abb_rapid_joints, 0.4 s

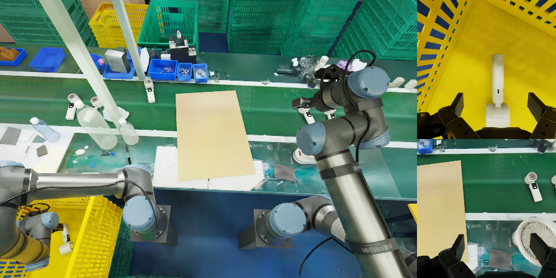R joints -72 -53 -113 -76 83 14, 371 -336 421, 49 2 -87, 2 -100 -1, 88. L joints 20 -145 -110 -15 85 81, -38 853 -224, 8 4 -100, 46 -89 0, 88. Camera -156 34 1023, 52 0 -85, 4 -100 3
T_ROB_R: MoveAbsJ [-72.1,-52.9,-112.8,-75.7,82.7,13.9], vmax, fine, tool0;
T_ROB_R: g_MoveTo 87.6;
T_ROB_L: MoveAbsJ [19.8,-144.6,-109.9,-14.8,84.9,81.3], vmax, fine, tool0;
T_ROB_L: g_MoveTo 87.6;

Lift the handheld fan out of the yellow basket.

T_ROB_L: MoveAbsJ [19.3,-149.5,-109.5,-10.3,84.9,80.8], vmax, fine, tool0;
